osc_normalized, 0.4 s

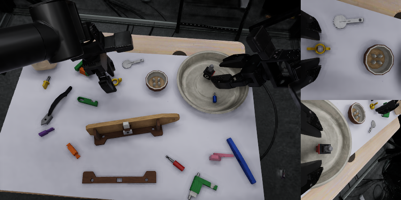R 576 -166 82, 36 61 -71, 86 -52 -1, 52. L 538 176 44, 4 -23 -97, -98 -19 1, 41. Camera 155 21 759, 41 3 -91, 7 -100 0

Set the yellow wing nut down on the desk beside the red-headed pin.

[0.000, 0.000, 0.000, 0.000, 0.000, 0.000, -0.24, 0.005, -0.010, -0.038, 0.000, 0.000, 0.000, 0.02]
